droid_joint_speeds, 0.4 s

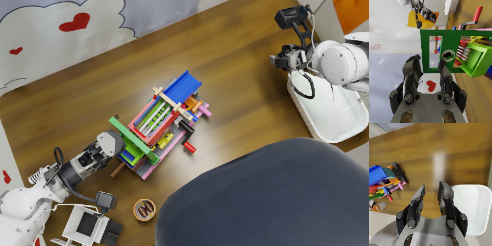R joints 72 -28 -97 -119 41 17 9, 406 -347 180, 52 16 -84, -5 -97 -22, 33. L joints 21 -28 16 -95 110 39 37, 361 110 226, 19 -98 -3, -4 2 -100, 42. Camera 179 25 1030, 20 -9 -98, -42 -91 0

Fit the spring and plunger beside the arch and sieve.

[0.00, 0.00, 0.00, 0.00, 0.00, 0.00, 0.00, 0.72, -0.12, 0.18, 0.03, -0.23, -0.09, -0.70, -0.27, 0.64]
